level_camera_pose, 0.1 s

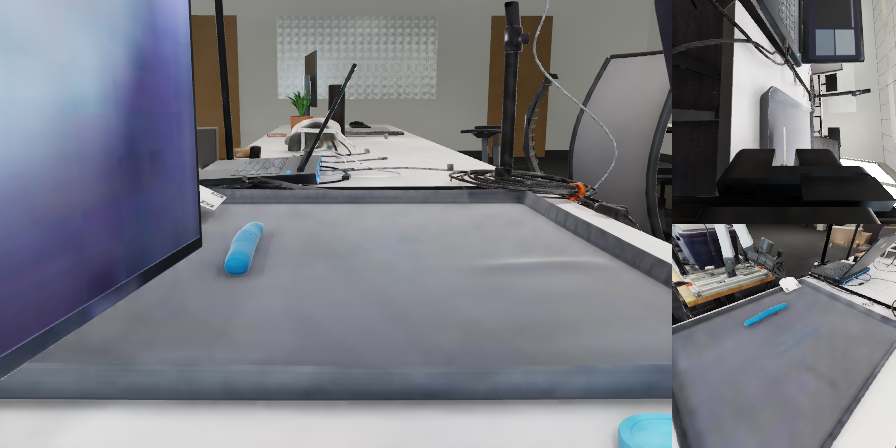R -277 129 1040, 83 38 41, 42 -91 -1, 2. Camera 193, 0 19 98, 100 0 0
R431532510583538541542409499002

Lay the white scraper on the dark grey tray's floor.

R431523509584539539544410496000
